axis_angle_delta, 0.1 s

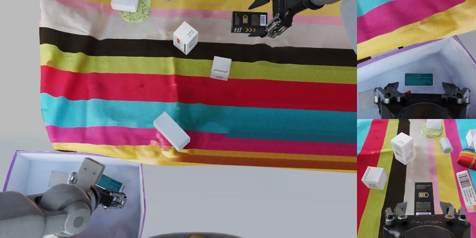R 645 -125 30, 2 60 -80, 100 -4 0, 69. L 276 223 -91, 28 -12 -95, -43 -90 -1, 91. Camera 100 48 1222, 25 0 -97, 0 -100 0

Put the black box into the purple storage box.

right position: 0.1 0.6 -1.0; rotation: -0.12 -0.06 -0.99 0.2; gripper: 4.3
left position: 0.0 -0.1 2.4; rotation: -0.69 -0.72 -0.11 0.4; gripper: 9.1
